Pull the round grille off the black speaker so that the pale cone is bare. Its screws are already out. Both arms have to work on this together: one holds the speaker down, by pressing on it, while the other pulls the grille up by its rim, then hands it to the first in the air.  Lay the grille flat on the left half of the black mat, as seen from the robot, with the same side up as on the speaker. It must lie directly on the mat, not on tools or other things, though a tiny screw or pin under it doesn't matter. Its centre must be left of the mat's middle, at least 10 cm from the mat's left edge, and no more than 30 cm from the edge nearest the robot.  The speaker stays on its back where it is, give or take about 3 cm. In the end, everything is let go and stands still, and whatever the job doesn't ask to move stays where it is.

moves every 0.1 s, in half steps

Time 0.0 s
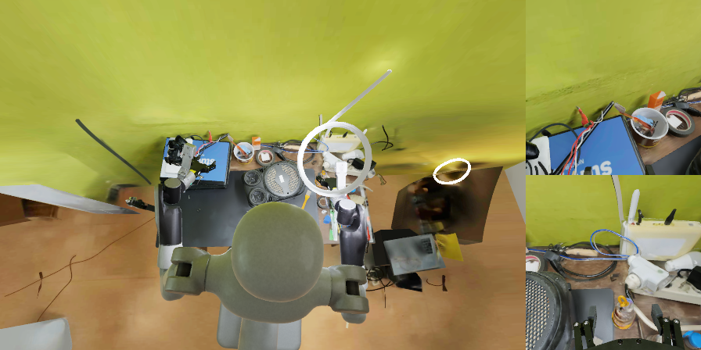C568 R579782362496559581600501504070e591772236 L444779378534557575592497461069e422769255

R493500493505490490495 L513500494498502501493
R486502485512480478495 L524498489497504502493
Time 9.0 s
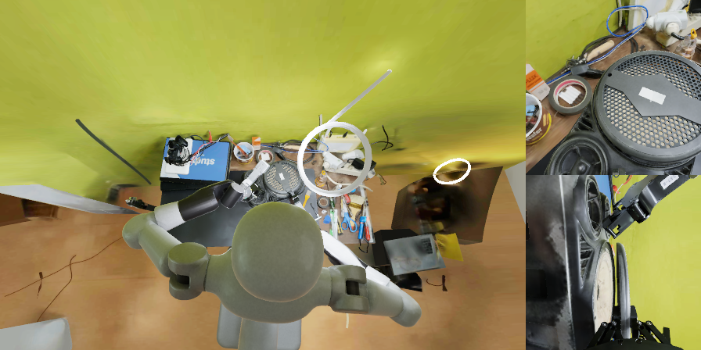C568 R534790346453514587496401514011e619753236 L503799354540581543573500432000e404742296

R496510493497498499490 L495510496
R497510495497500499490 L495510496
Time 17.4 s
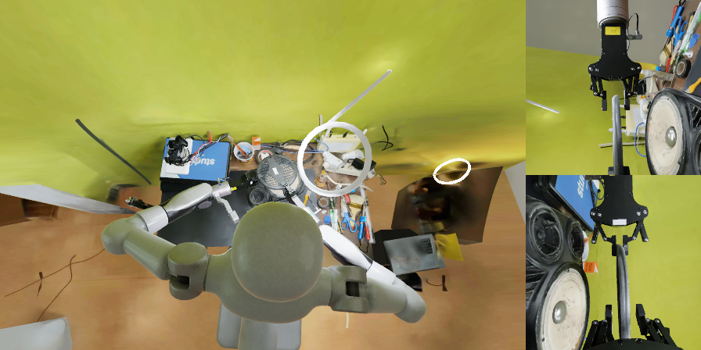C568 R527773346444515582496401515031e622750239 L505776356594502534504599485011e394733290

R504500502
hold
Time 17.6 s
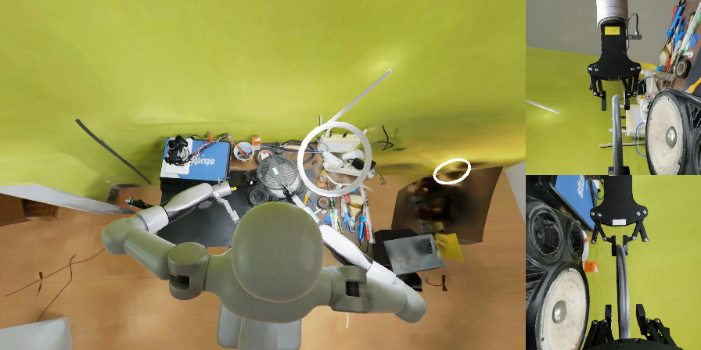C568 R527773346445515582496401515031e622750239 L505776356594501534504599485011e394733290

hold
R514498489502500499514
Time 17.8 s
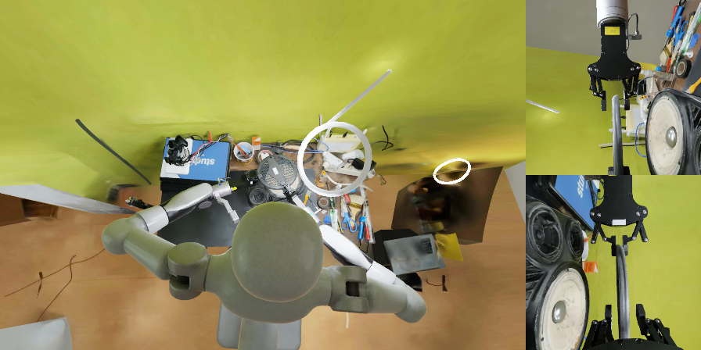C568 R527773346445514582496401515033e622749239 L505776356594501534504599485011e394733290

R525496477502500499514
R543500470499500498523 L479498482499496503490
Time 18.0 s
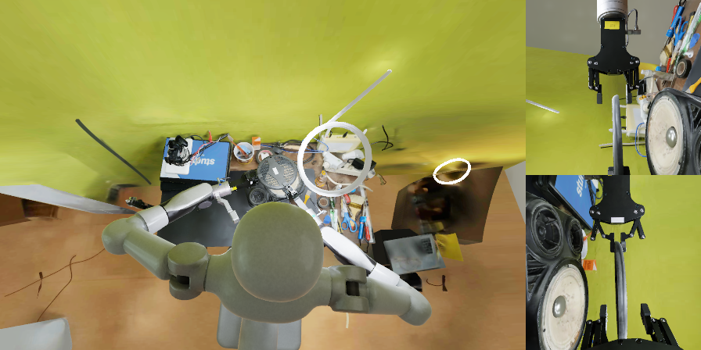C568 R530772343445514582497401514046e625745237 L505775356594502534504599485011e393732289

R557502470499502498515 L457498466500492504490
R555506479499500498520 L442502454499492506490
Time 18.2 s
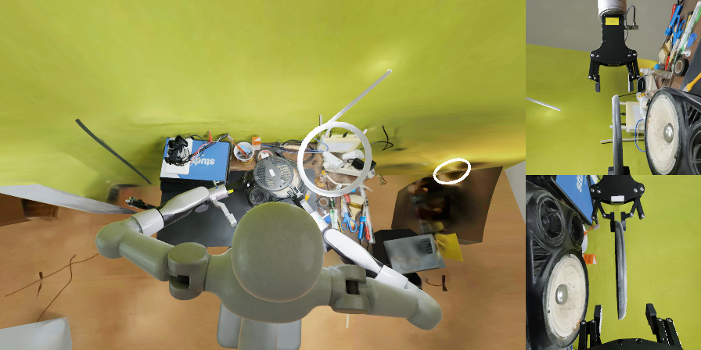C568 R536772341445513582497401514059e628739236 L500775352593503537503599485011e390729286

R547510489498498497513 L440506451497492507490
R546508494499500498508 L440504451500492507490
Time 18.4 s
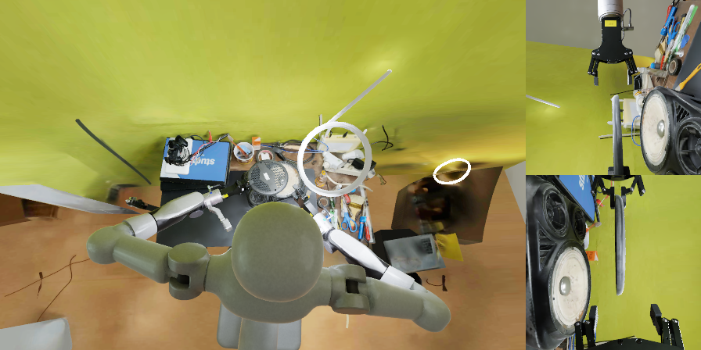C568 R540772340445514582497401514068e631734235 L495775348592505539501599485011e387725281

R531506497 L459504467499494506490
R521508499 L459504467499494506490
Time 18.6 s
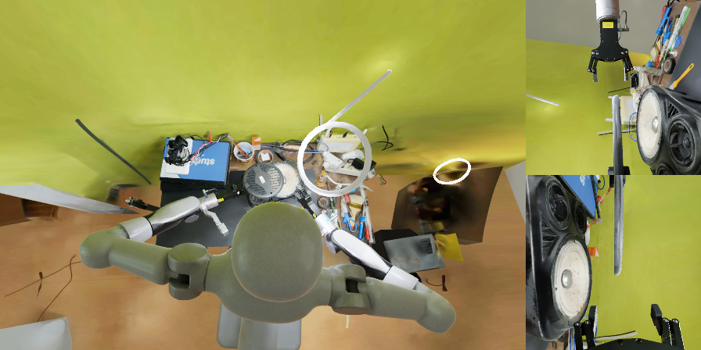C568 R543772340445514582497401515069e632731235 L491775345591506541500599485011e385721278

R520504501 L450502459499492506490
R525504503 L440504451499492506490
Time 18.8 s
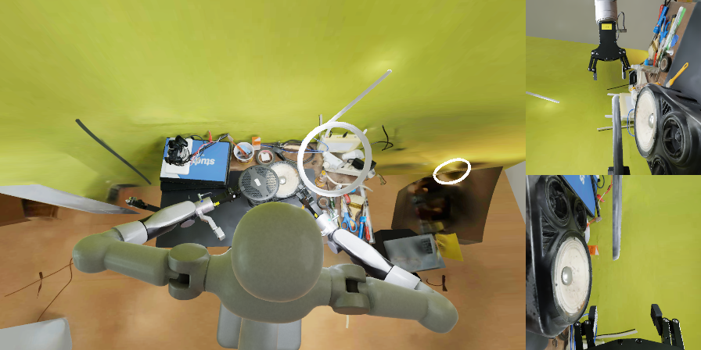C568 R545772340445514582497401515069e633729235 L485775341590508544499599485011e383717275

R517504501 L461504466498496504490
R507504500 L461506466499494506490
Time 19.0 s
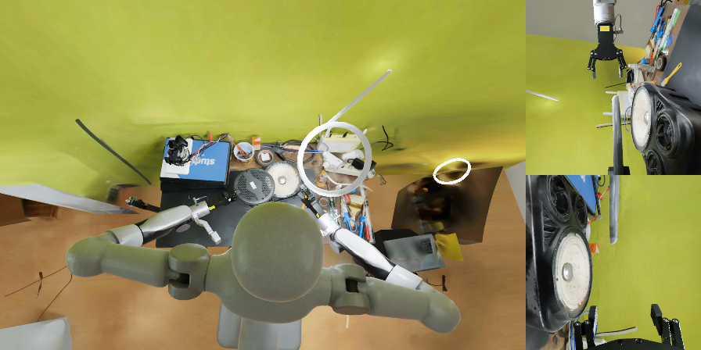C568 R546773340445514582497401515069e633728235 L481775338589509545498599485011e382713272

L451504458499492506490
L440508451497492507490
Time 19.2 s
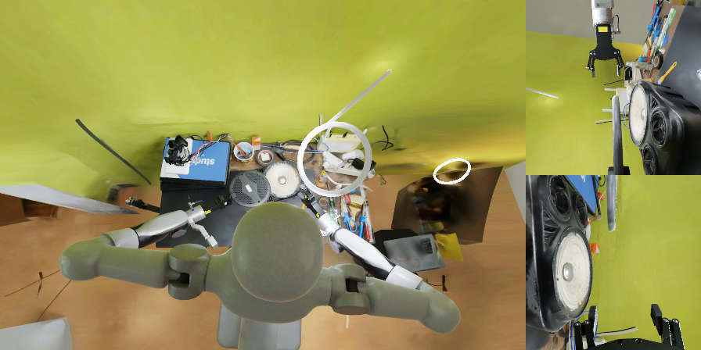C568 R546773340445514582497401515069e633728235 L476775333587510548497599485011e381709269

L461506468499494506490
L461506468499494506490
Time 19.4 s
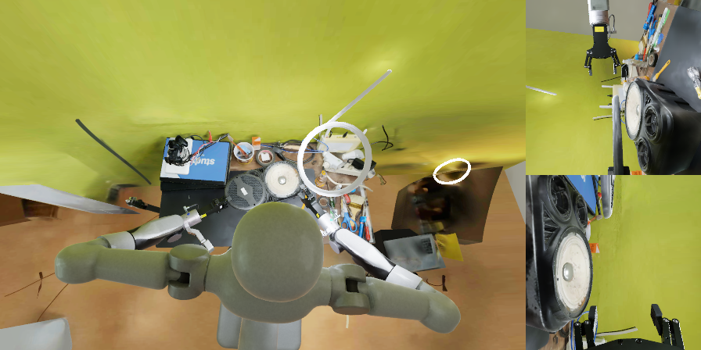C568 R546773340445514582497401515069e633728235 L472776330586512550495599485011e380705267

L451504458500494504490
L440512451498492508490
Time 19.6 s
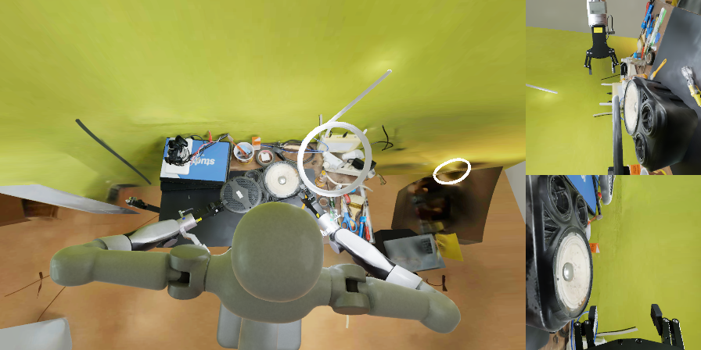C568 R546773340445514582497401515069e633728235 L467776326585513552494599485011e380701265

L461510466499494506490
L462510467498494504490
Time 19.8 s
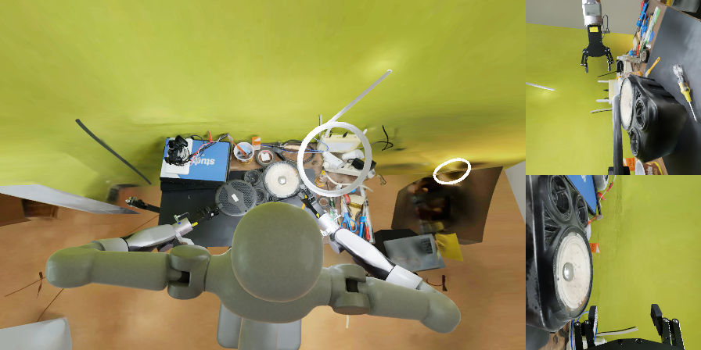C568 R546773340445514582497401515069e633728235 L463777323583514553493599485011e380698264

L452514459499492506490
L440520451498492508490
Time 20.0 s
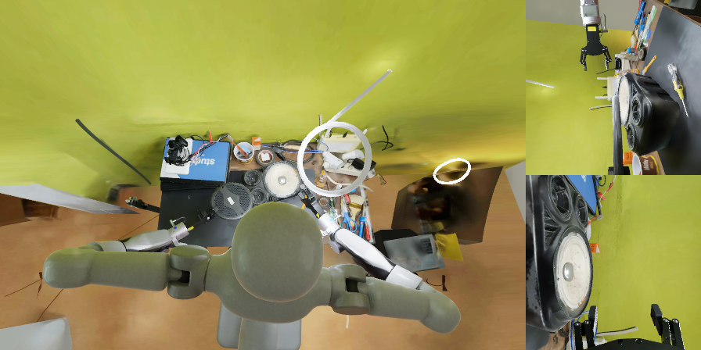C568 R546773340445514582497401515069e633728235 L458778319582516556492598484011e380696263

L459516467499494506490
L463524472499494506490
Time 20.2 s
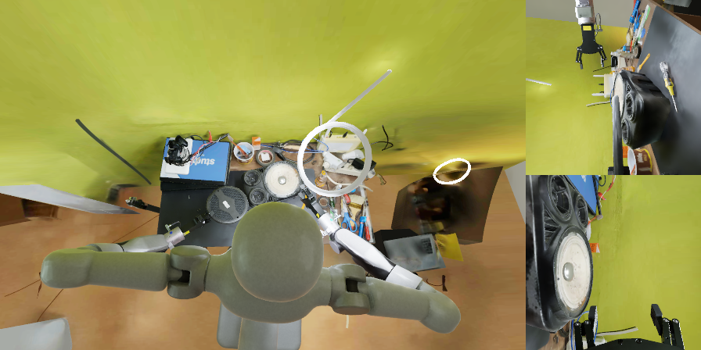C568 R546773340445514582496401515069e633728235 L454780316580517557490598484011e380695262

L458534465499492506490
L450544456497492507490
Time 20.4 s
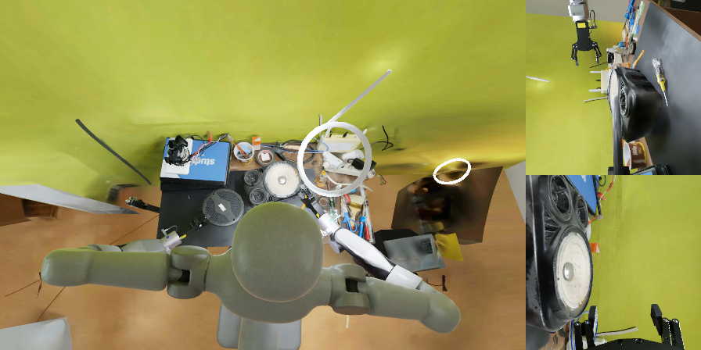C568 R546773340445514582496401515069e633728235 L450783313578519560489598484011e380695263

L469528470498496504490
L479540478498496504490
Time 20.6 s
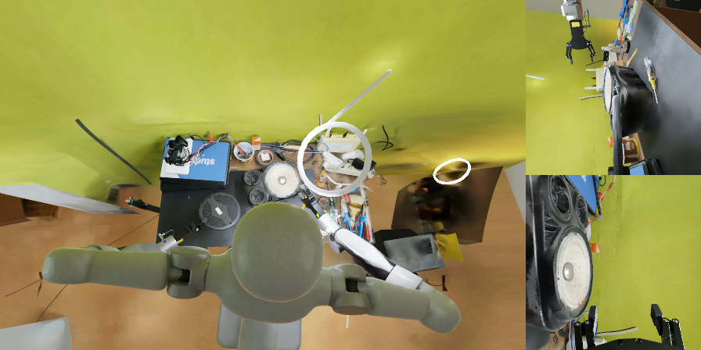C568 R546773340445514582496401515069e633728235 L447786310577520561488598483011e380697263

L480556480499492506490
L477570475499492506490
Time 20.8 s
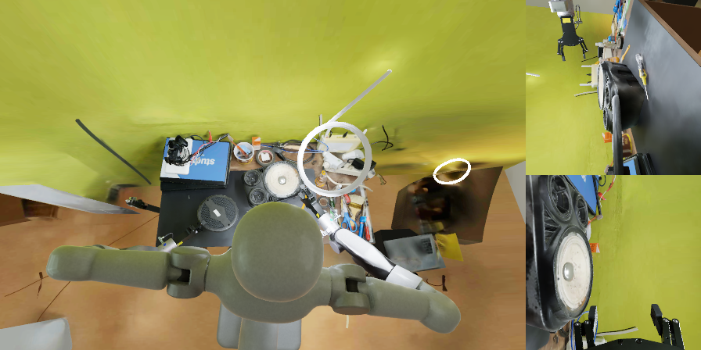C568 R546773340445514582496401515069e633728235 L444792309574522563486598483011e380701265

L486544483
L493548490498496504490
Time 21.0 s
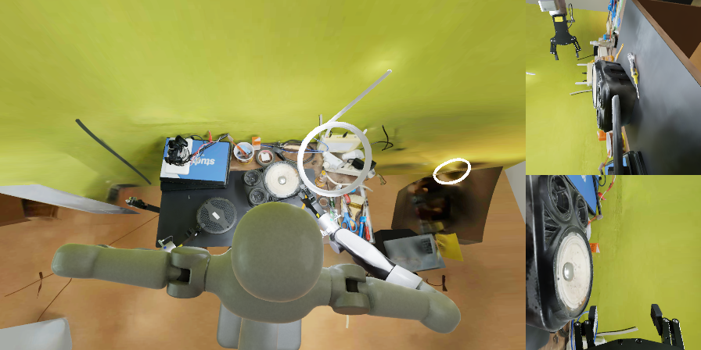C568 R546773340445514582496401515069e633728235 L443797307573523564485597483011e380706266

L494556494499492506490
L496560491499494506490
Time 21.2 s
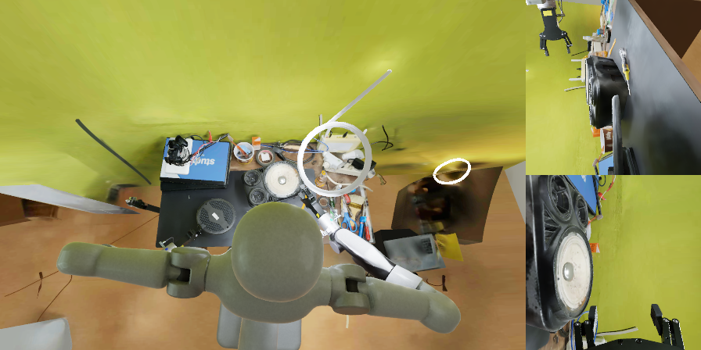C568 R546773340445514582496401515069e633728235 L442803307571524566484597482011e381710267

L499550491499496503490
L498528494
